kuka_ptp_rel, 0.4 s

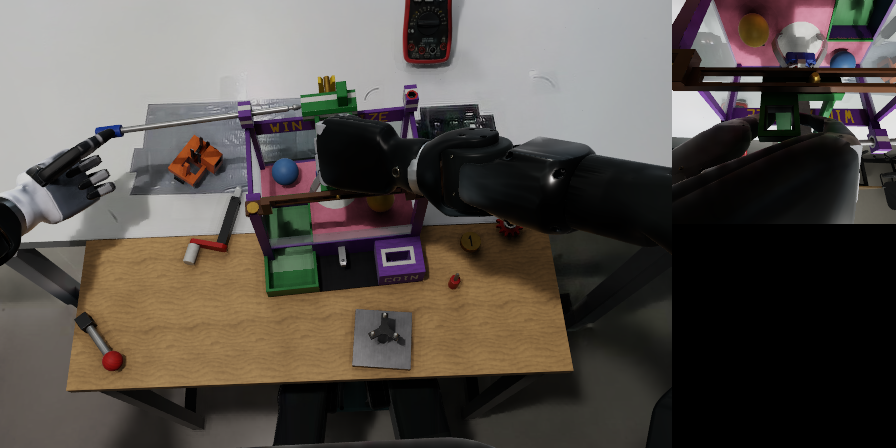R joints -107 -37 115 8 -34 -4 -12, 533 -17 197, 59 2 -81, -6 100 -2, 15, tips -6 92 167, -6 133 176, -16 97 119, -34 98 119, -51 98 109. L joints -86 61 -118 24 -145 4 -9, 592 290 184, 55 -82 17, 54 19 -82, 16, tips -14 98 168, -14 141 176, 1 103 122, 22 107 121, 38 110 118. Camera 149 -7 872, 40 1 -92, -3 -100 -3

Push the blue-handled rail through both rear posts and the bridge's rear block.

R: PTP_REL {A1 0.00, A2 0.04, A3 0.03, A4 0.24, A5 0.02, A6 -0.16, A7 -0.13}
R: GRIP(0.0)
L: PTP_REL {A1 -4.26, A2 -0.66, A3 -2.43, A4 1.83, A5 0.86, A6 7.99, A7 3.11}
L: GRIP(0.0)
